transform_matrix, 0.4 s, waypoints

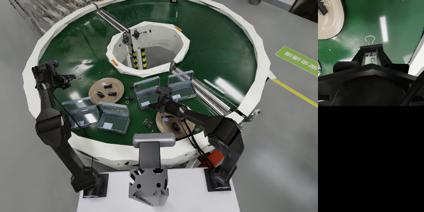R 349 -62 96, 47 -3 -88, 15 99 5, 19. L 486 484 173, 42 18 -89, -41 91 0, 20. Camera -128 -18 877, 54 -2 -84, -6 -100 -2
right matrix: -0.869 0.152 0.472 0.349 0.158 0.987 -0.027 -0.062 -0.470 0.051 -0.881 0.096; gripper: 0.019
left matrix: -0.810 -0.410 0.420 0.486 -0.366 0.912 0.185 0.484 -0.459 -0.004 -0.888 0.173; gripper: 0.020

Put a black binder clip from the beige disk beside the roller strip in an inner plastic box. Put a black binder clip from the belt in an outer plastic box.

right matrix: -0.830 0.035 0.557 0.369 0.056 0.998 0.020 -0.035 -0.555 0.048 -0.831 0.114; gripper: 0.000
left matrix: -0.812 -0.341 0.473 0.440 -0.298 0.940 0.166 0.449 -0.501 -0.006 -0.865 0.217; gripper: 0.000
